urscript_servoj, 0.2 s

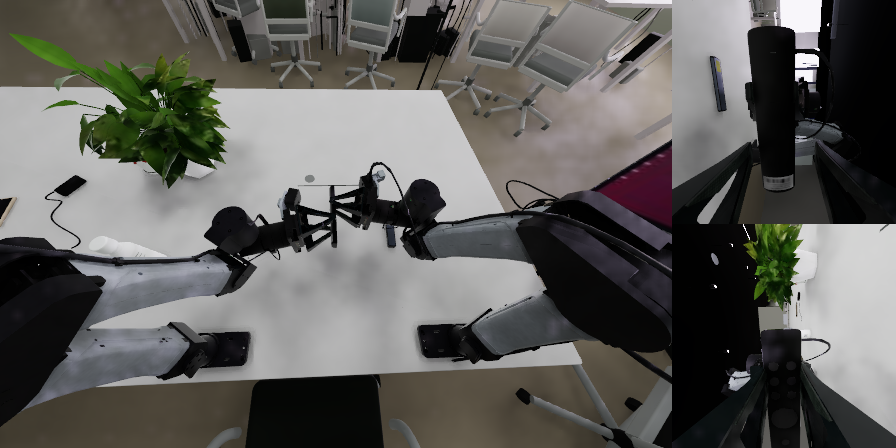R joints 27 104 35 69 -51 90, 302 -7 175, 20 98 0, 0 0 -100, 34. L joints -33 94 24 71 45 -90, 246 10 181, 21 -98 1, -1 0 100, 65. Camera 61 8 564, 44 -3 -90, -3 -100 2
servoj([0.4757, 1.8208, 0.6160, 1.2057, -0.8972, 1.5730]) # right
rq_move(166) # right
servoj([-0.5751, 1.6391, 0.4111, 1.2339, 0.7882, -1.5685]) # left
rq_move(85) # left

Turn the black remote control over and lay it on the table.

servoj([0.4935, 1.6979, 0.6439, 0.8615, -0.8616, 1.4001]) # right
rq_move(255) # right
servoj([-0.4658, 1.4905, 0.3734, 1.0102, 0.8842, -1.4805]) # left
rq_move(84) # left
